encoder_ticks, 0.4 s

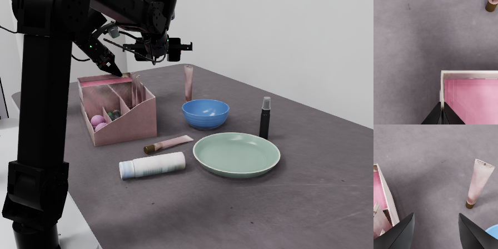R joints 33 106 84 -12 -18 -13, 422 29 193, 48 70 -53, 82 -57 -1, 39. L joints -12 86 54 -18 1 0, 383 223 111, 63 -13 -77, -21 -98 0, 2. Camera -55 -793 415, 52 75 -40, 82 -57 0
2422,3249,3002,1914,1839,1903,39,1906,3021,2657,1841,2054,2051,2

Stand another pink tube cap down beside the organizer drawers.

2307,3591,3433,1774,1589,1730,43,1906,3021,2657,1841,2054,2050,0
